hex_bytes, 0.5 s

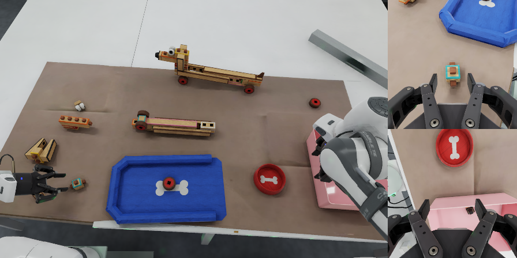R 426 766 315, 0 100 0, 16 0 99, 81. L -470 906 299, 67 69 27, 38 0 -92, 56. Camera 975, 2 86 51, 100 -2 0

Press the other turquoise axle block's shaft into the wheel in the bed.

8008008008008008001207B77FB8F78008067F25B9
